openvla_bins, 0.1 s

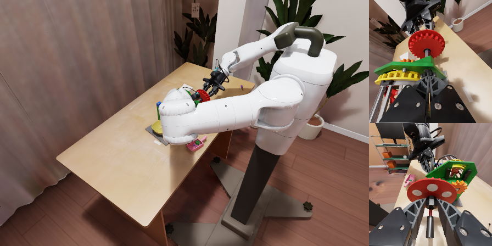R 114 -149 1203, -60 79 -10, -72 -48 50, 22. L 35 -90 1134, 25 0 97, 60 78 -16, 0. Camera 856, 0 -72 -69

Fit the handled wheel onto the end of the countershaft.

127 129 127 128 128 128 0 128 128 128 128 128 128 0
